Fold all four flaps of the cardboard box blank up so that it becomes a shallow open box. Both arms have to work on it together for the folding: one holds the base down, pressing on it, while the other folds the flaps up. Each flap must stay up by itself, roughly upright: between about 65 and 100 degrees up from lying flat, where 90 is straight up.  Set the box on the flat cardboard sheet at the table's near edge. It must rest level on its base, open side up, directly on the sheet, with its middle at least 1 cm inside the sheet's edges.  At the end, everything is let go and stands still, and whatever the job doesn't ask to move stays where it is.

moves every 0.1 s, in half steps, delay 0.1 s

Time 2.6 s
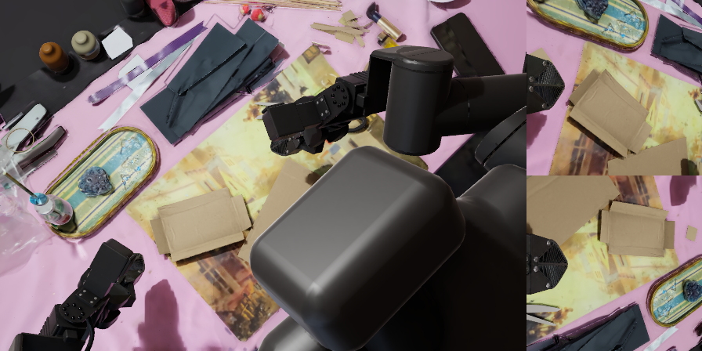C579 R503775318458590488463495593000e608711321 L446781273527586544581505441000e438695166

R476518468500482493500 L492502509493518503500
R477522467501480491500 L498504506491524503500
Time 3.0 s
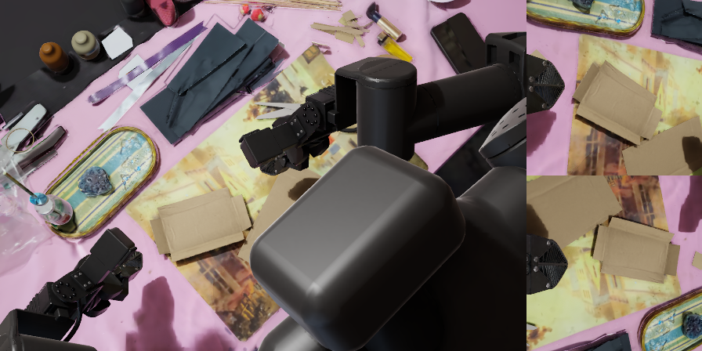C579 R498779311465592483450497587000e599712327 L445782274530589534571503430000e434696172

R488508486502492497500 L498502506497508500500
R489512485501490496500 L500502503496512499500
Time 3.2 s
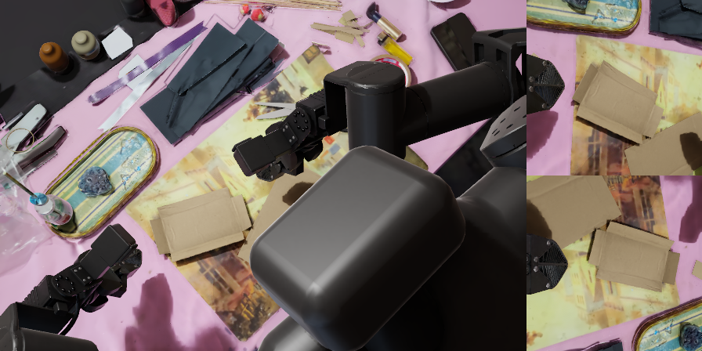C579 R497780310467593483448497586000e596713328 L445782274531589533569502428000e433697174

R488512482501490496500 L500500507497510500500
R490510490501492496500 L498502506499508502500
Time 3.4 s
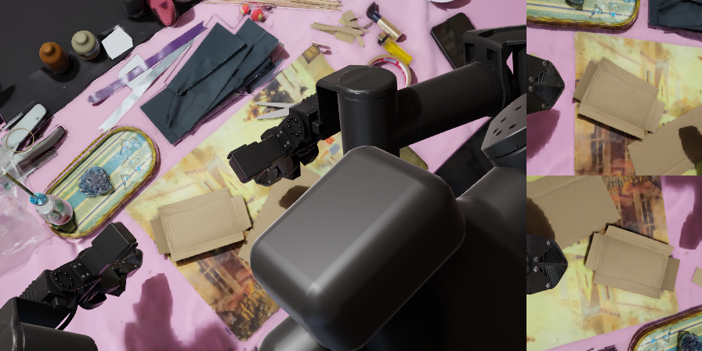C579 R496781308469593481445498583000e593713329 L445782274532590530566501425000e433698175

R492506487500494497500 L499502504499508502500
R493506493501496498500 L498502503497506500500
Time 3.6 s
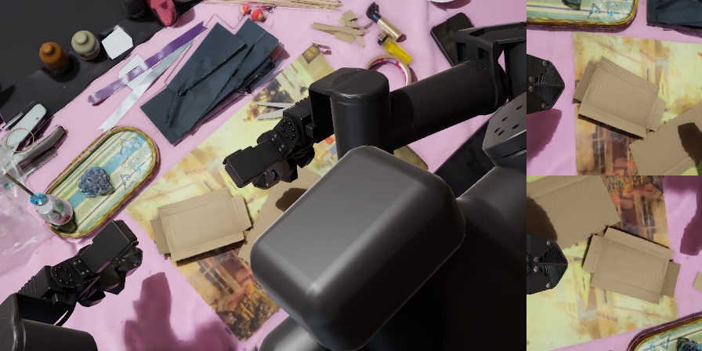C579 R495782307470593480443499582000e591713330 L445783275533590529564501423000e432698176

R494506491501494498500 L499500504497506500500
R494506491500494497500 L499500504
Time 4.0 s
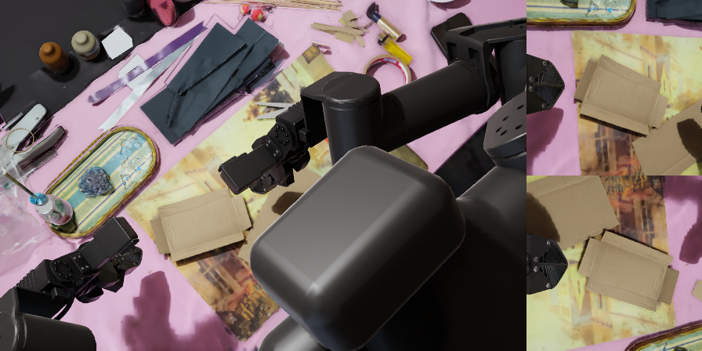C579 R494783305472594479440500580000e588713331 L445783275533591526561500421000e432699178

hold
hold
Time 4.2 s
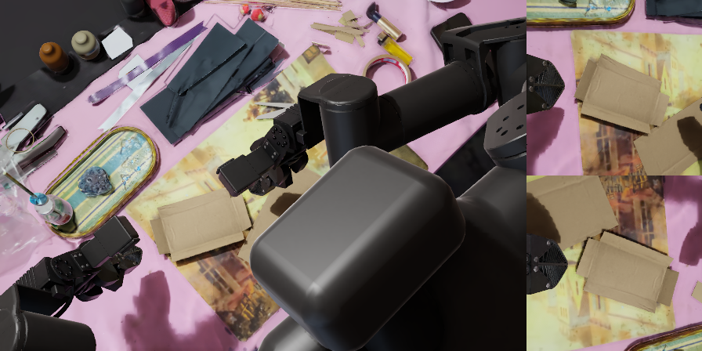C579 R494783305473594479440500580000e588713331 L444783275533591525561500421000e432699178

hold
hold
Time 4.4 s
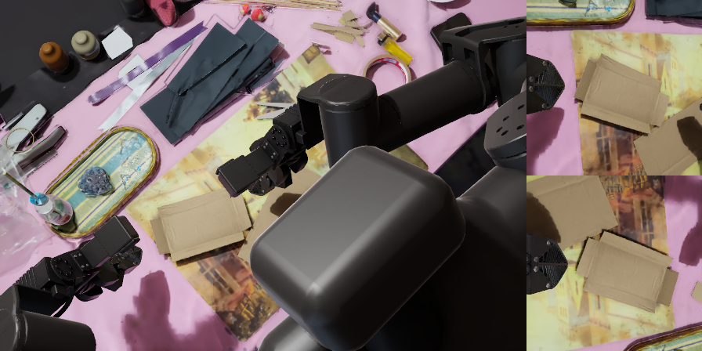C579 R494783305473594480440500580000e587713331 L444783275533591525561500421000e432699179

R501512496502500497500 L523508519505508493500
R503522492503502495500 L546516535507518486500
R502522490503502495500 L551520538509518484500
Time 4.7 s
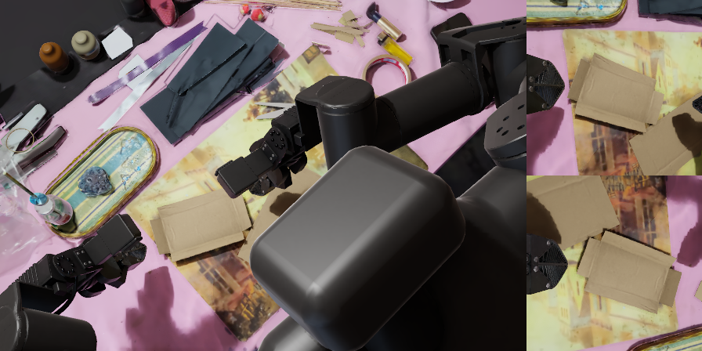C579 R494785304474595481440500580000e586714330 L450784279540588526555499417000e433702181

R501522491503504495500 L546524539509516487500
R500522490503504495500 L549530539507518486500
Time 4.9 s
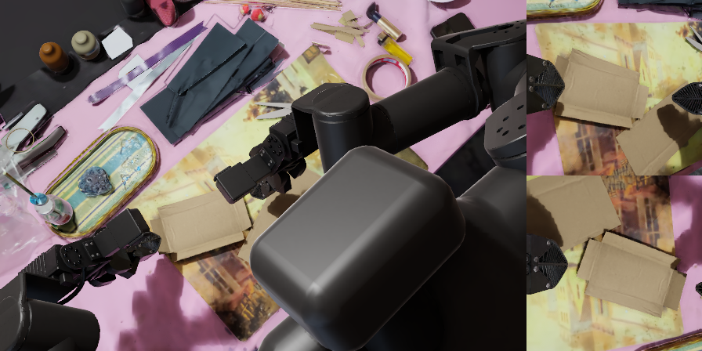C579 R495787303476595483442500581000e584715329 L454786283546585526550500413000e434706185

R502524490505502493500 L551532538507520486500
R503514492 L527520524506510492500
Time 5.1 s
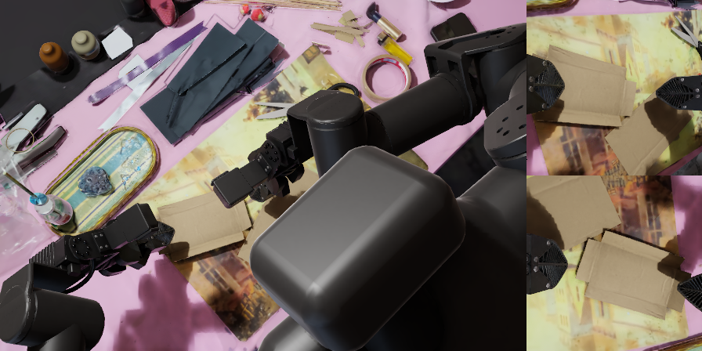C579 R495789303477596484442500582000e583716329 L459789286551582525545500411000e435709188

R501518491503502495500 L516526511502502494500
R501528491505504493500 L519540508503500492500
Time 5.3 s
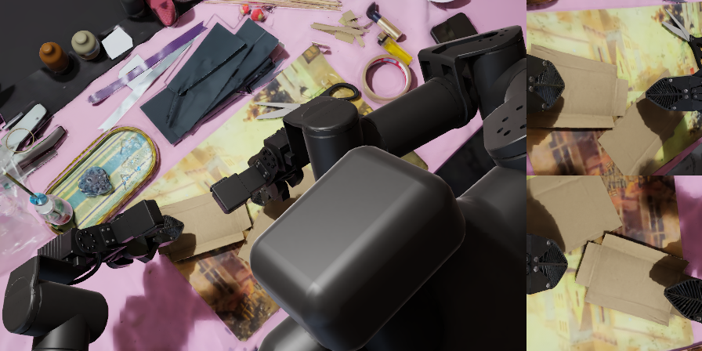C579 R495791302479597486443500582000e581717327 L462792288554580525542500409000e437712191

R501534484506504492500 L518538503
R503536485506504492500 L508528499
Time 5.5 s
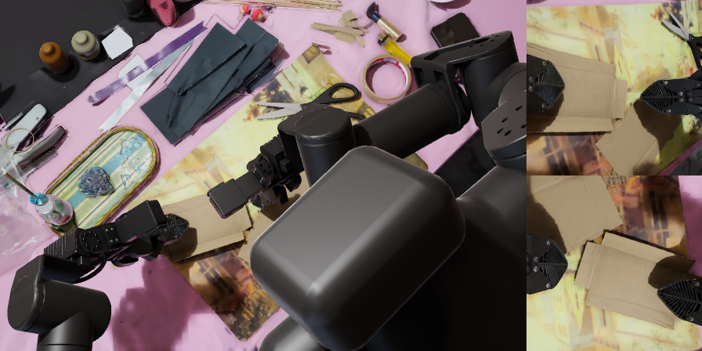C579 R495795301482598488445500583000e578719326 L464796289556579526542500409000e438714192

R498528486 L501520496
R493522493 L497516491
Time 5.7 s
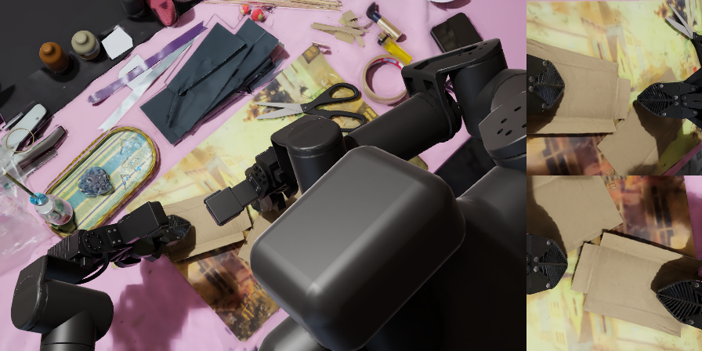C579 R495798299484598489445501584000e576720324 L464797289556578526542500409000e439714193

R486510495e491512482 L497512491
R483502493e487510484 L496512492
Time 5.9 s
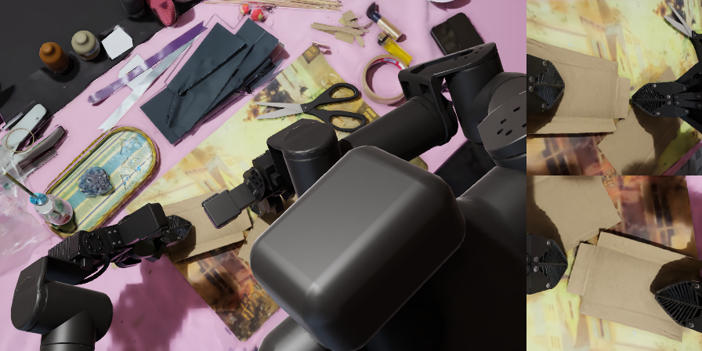C579 R494799300484598490445500584000e575721323 L464797289557578526542501409000e439714193

R485496490 L496512492
R481488489 L496512492
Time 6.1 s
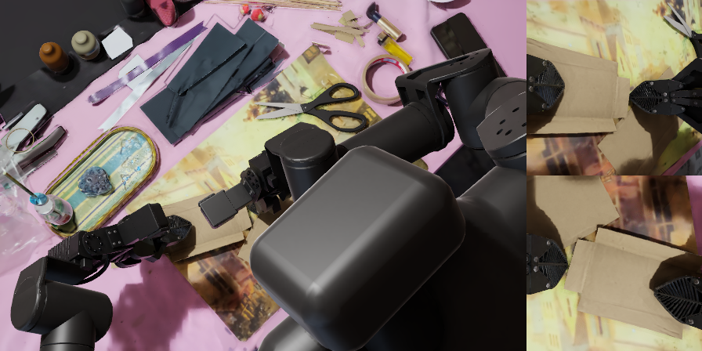C579 R494799299485598490446501584000e574722322 L464797289557578526541501409000e439714193

R479482488 L496512492
R478480487 L496512492
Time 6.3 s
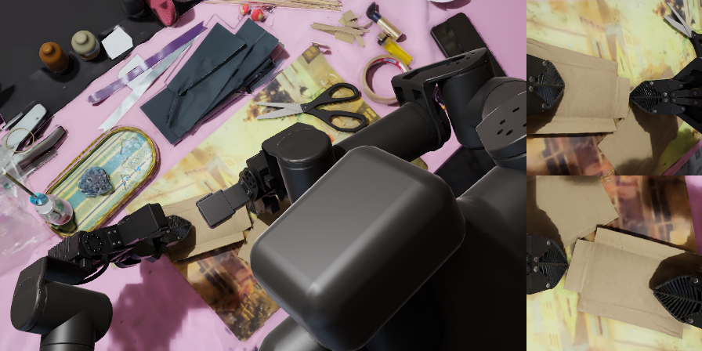C579 R493799299486599490446501584000e573722322 L464797289557578527542501409000e439714193

R484474489493498514500 L497512491
R493470493486498524500 L497512491
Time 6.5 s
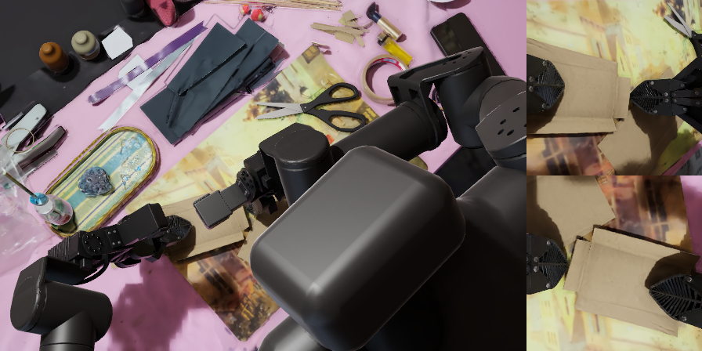C579 R490795297481597487445500583000e575722322 L464797289557578527542501409000e439714193

R510466502484502523500 L498492496497498505500
R504454501483502525500 L500472500495498507500
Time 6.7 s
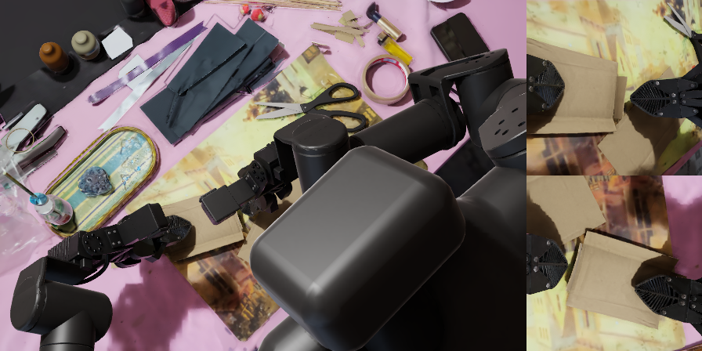C579 R491792298473595482445500583000e583721321 L464797289555579526542500409000e439714192

R473468483486502524500e550508467 L478462490494500508500
R452494474487502518500e512520455 L450464480495500511500
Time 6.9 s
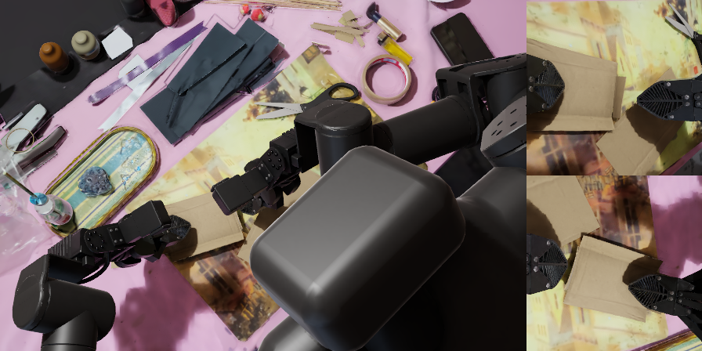C579 R488788297464591478445499584000e588722318 L463793288554581524542499409000e437712191

R445504460487500515500 L438468477495500514500
R444516476486502520500 L436478480494500520500
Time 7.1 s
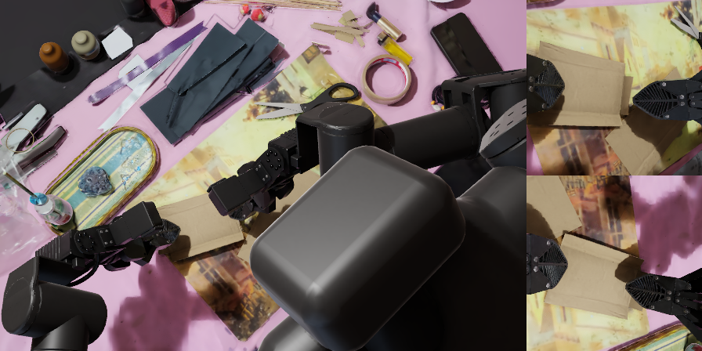C579 R482788293459587473445499583000e589724314 L456791285550584522542499409000e435709189

R442526479483502525500 L430490481489500526500
R464538492482502522500 L448508488490500525500
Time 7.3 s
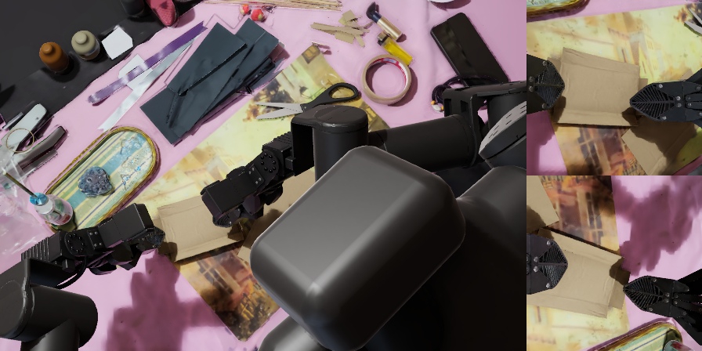C579 R475790290451581468444499583000e590725311 L449790282541589519543499410000e433707189

R482542497482502522500 L469526493492500519500
R497538505487504518500 L492536494494500508500
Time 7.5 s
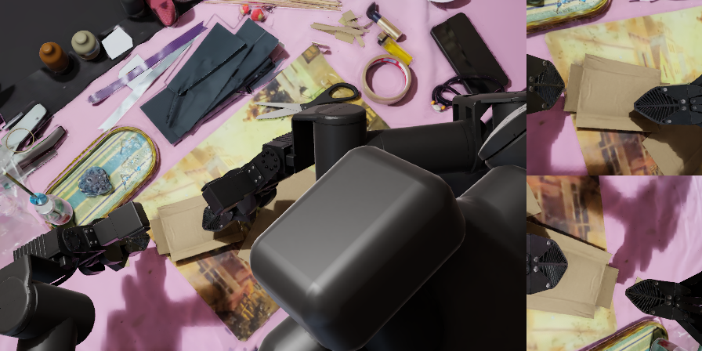C579 R472793289443573463444499583000e592725308 L445792282534593516543500410000e433707190

R505534506490504510500 L500536500
R508522503495502504500 L506528502
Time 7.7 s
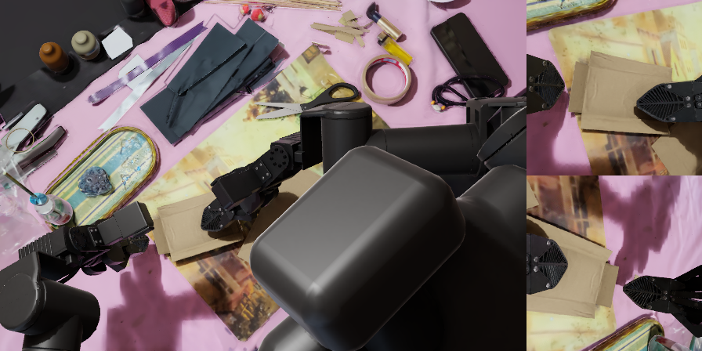C579 R472796289440569460445500583000e593725307 L445796282534593515543500410000e434709191

R511518505 L510520502
R508512503 L518506505
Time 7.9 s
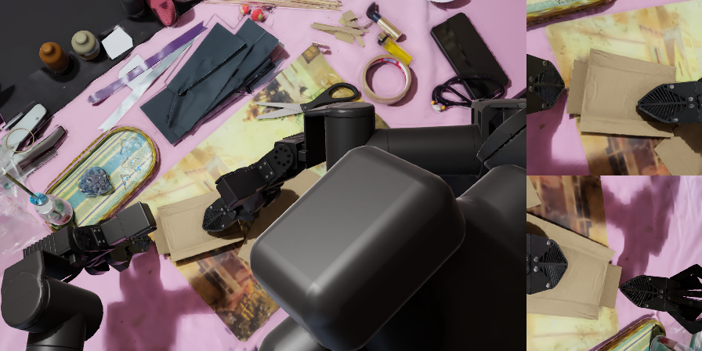C579 R472797289439569460445500584000e594725307 L446798282533593515543500410000e434710191

R508510503 L525498505
R508510503 L525490505
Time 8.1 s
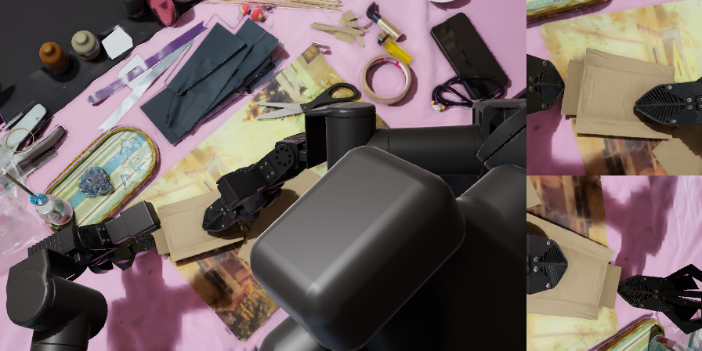C579 R472797289439569460445500584000e594725307 L448798283533593516543500410000e435710192

R508510503 L520486502
R508510503 L510488500
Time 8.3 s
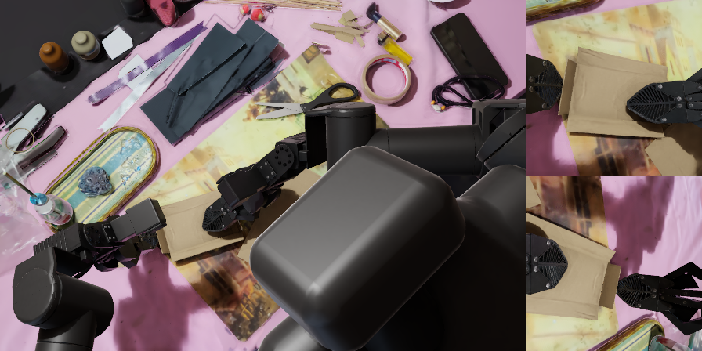C579 R472797289439569460445500584000e594725307 L450796283533593516543500410000e435710192

R508510503 L501492498
R508510503 L496492492507504500540
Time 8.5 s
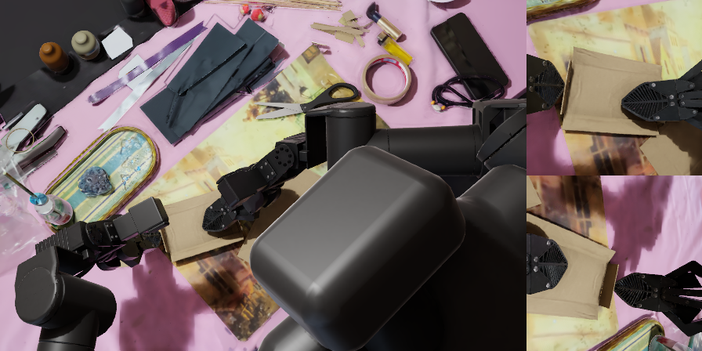C579 R472797289439569460445500584000e594725307 L450796283534593515542500409000e435710191

R508510503 L494488491513506499540
R508510503 L495490487510506500540
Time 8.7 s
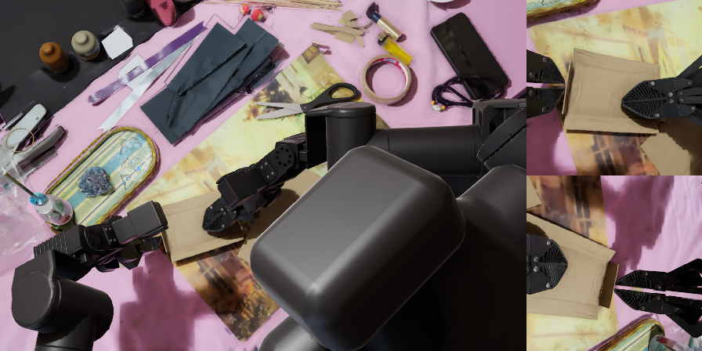C579 R472797289439569460445500584000e594725307 L450794283534592519540504409026e434709189

R508510503 L499496492506502499540
R508510503 L499496494506502499540
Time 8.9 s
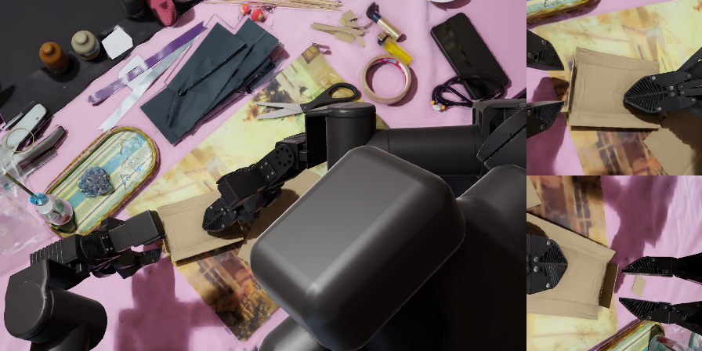C579 R472797289439569460445500584000e594725307 L449794282534592521539506408049e434707187

R508510503 L497492493508506499540
R508510503 L495490489510506500540
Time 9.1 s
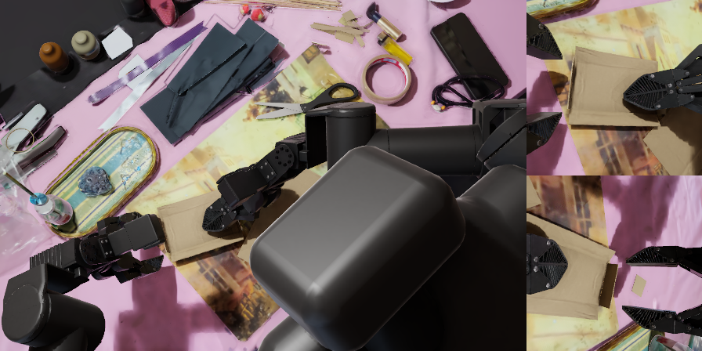C579 R472797289439569460445500584000e594725307 L449793282536591523537509407076e434706186

R508510503 L494494491508504499532
R508510503 L499498494504502498520
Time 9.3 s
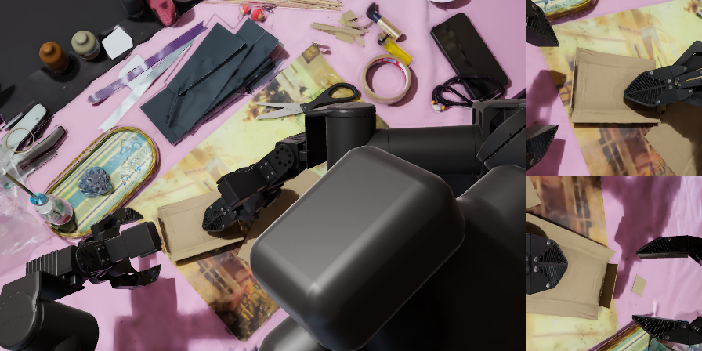C579 R472797289439569460445500584000e594725307 L449792281536590525535512407099e433705184

R508510503 L497500498500498500509
R508510503
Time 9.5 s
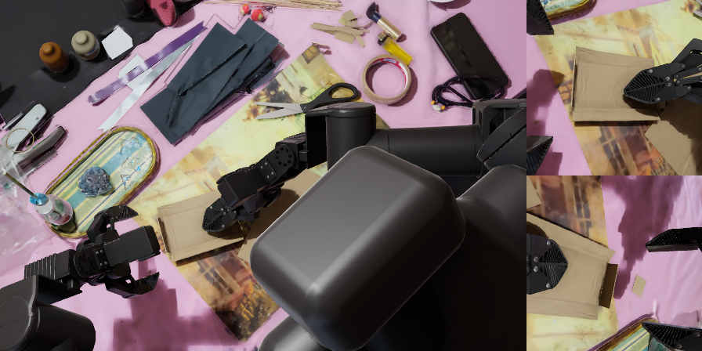C579 R472797289439569460445500584000e594725307 L449792281536590526536512407108e433704184

R508510503
R508510503
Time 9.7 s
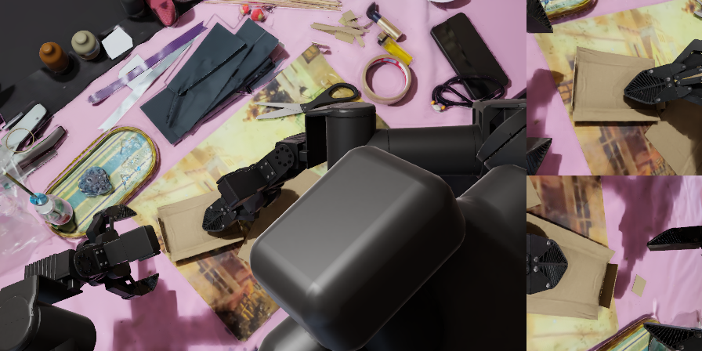C579 R472797289439569460445500584000e594725307 L449792281536590526536512407109e433704184

R508510503
R508510503
R508510503
R508510503
R508510503
R508510503
R508510503
R508510503
R508510503 L521512508502504501500
R508510503 L542524517502508501500
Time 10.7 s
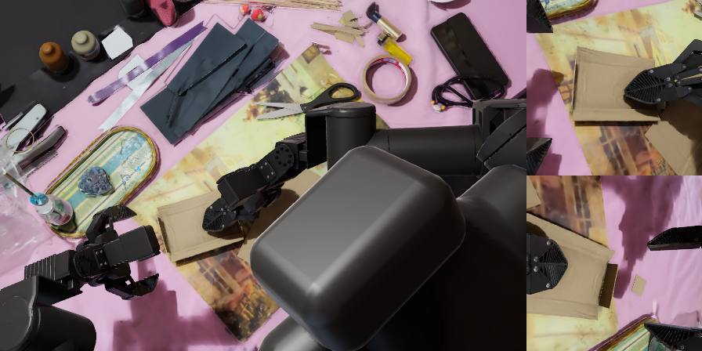C579 R472797289439569460445500584000e594725307 L449793281535590526535513407109e434705184

R508510503 L557530520500510500500
R508510503 L551528521502510501500
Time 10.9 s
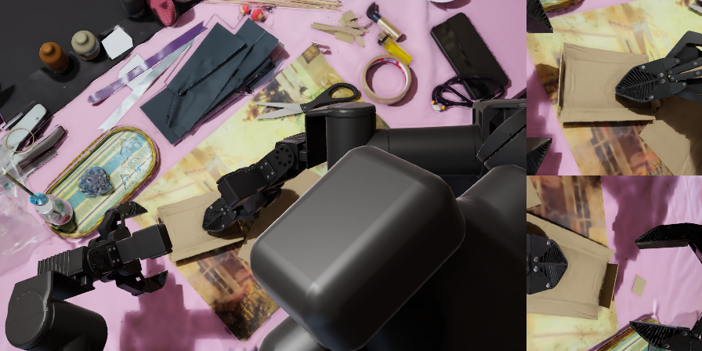C579 R472797289439569460445500584000e594725307 L455796283536590525532513406109e435708186

R508510503 L543524518502506501500
R508510503 L533522516
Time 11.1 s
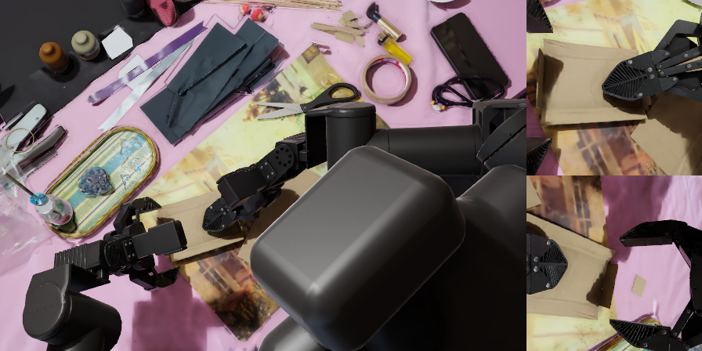C579 R472797289439569460445500584000e594725307 L460798285537590525530514406109e437711188

R508510503 L519518515
R508510503 L507518515
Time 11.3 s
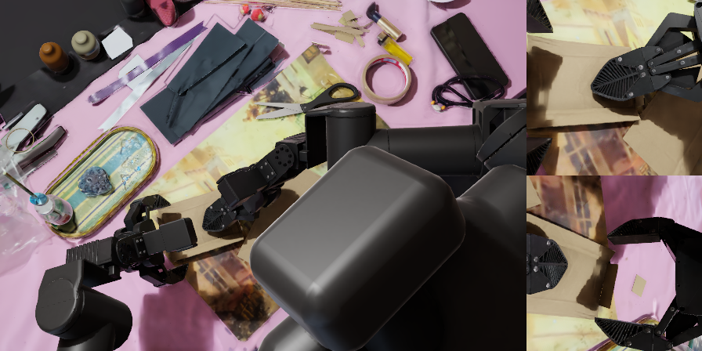C579 R472797289439569460445500584000e594725307 L462800286537590525530514405109e438713190

R508510503 L497506522
R508510503 L493496527503502502500
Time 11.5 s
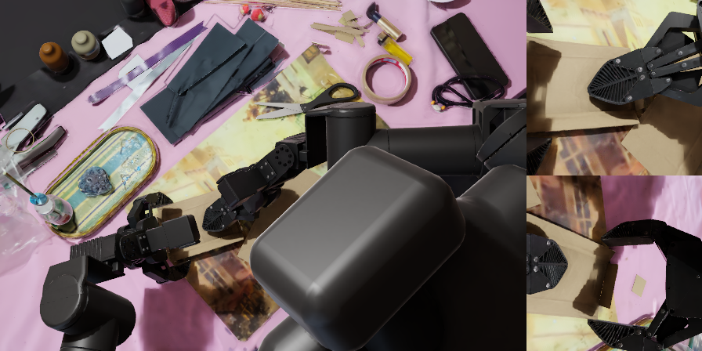C579 R472797289439569460445500584000e594725307 L462801288537590525530514406109e439714191

R508510503 L491492528
R508510503 L492494526
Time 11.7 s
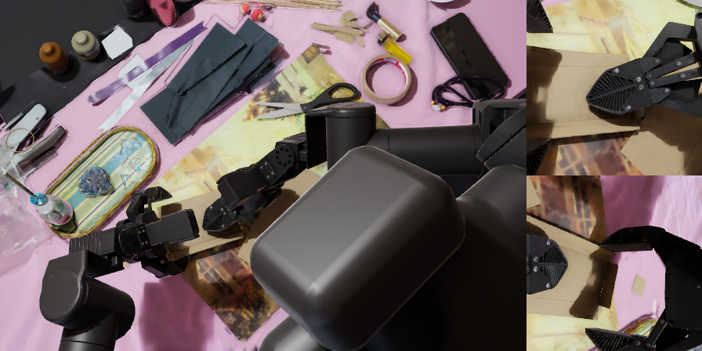C579 R472797289439569460445500584000e594725307 L461800291536590526529515406109e439714193

R508510503 L498508510487494505500
R508510503 L503520495472488512500
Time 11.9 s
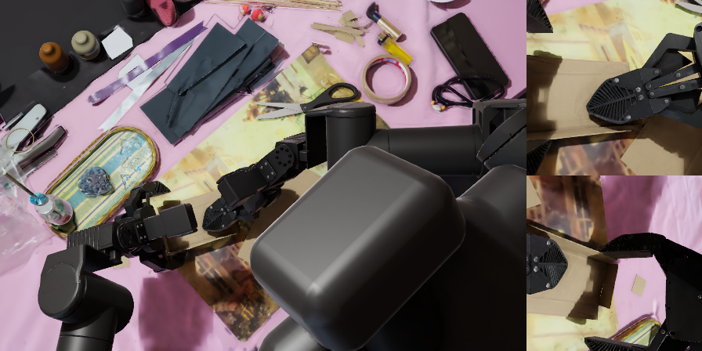C579 R472797289439569460445500584000e594725307 L460801292534591522531512406109e440716196

R508510503 L516522491469486513500
R508510503 L516520494469486513500
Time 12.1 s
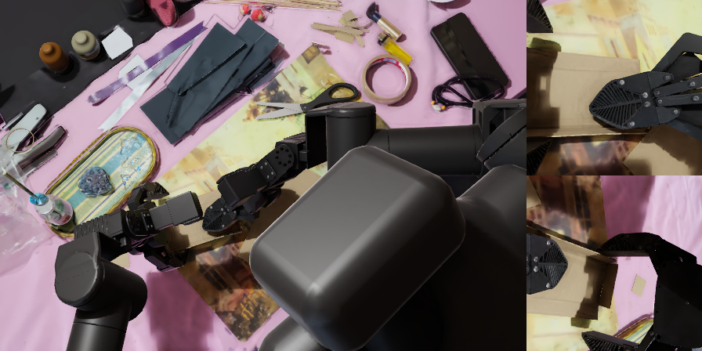C579 R472797289439569460445500584000e594725307 L461804290528595513536502407109e442718200

R508510503 L512518494483494507500
R508510503 L508512496
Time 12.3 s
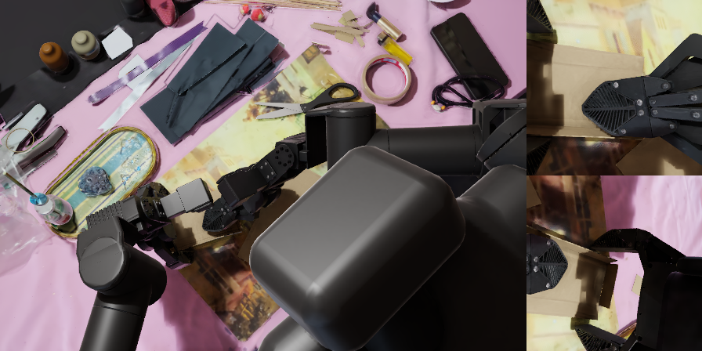C579 R472797289439569460445500584000e594725307 L463805290525597507539496408109e443720203

R508510503 L501508484
R508510503 L506504477
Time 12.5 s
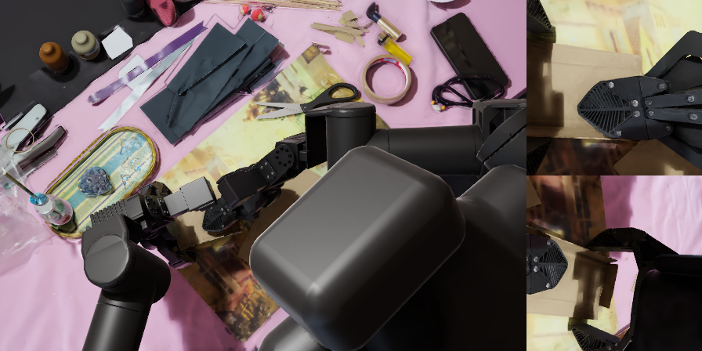C579 R472797289439569460445500584000e594725307 L462806289525597507539497408109e443720203

R508510503 L505496479496500499500
R508510503 L504488483492500497500
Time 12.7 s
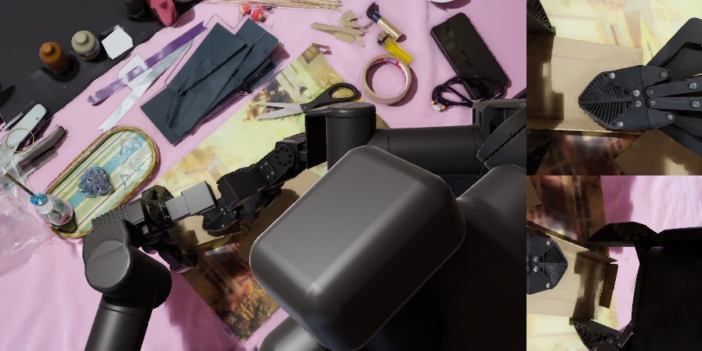C579 R472797289439568460445500584000e594725307 L463806287525597506539496408109e443720202

R508510503 L505482486489500492500
R507510505 L508478489485500487500
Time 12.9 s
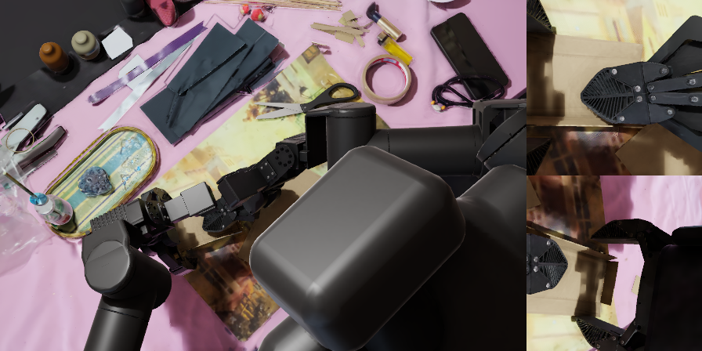C579 R472797289439568460445500584000e594725307 L463804286527596503539492408109e443719202

R507510505 L509482487493500483500
R505510506 L510486485503498482500
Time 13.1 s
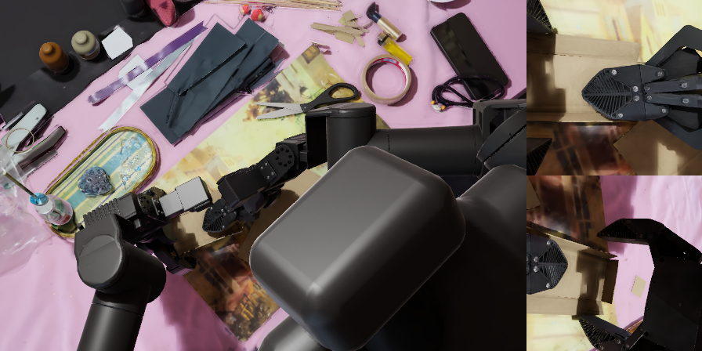C579 R472797289439568460445500584000e594725307 L464801285533594500539487409109e442719202

R505510506 L506492485510496485500
R505510506 L506492492515498486500
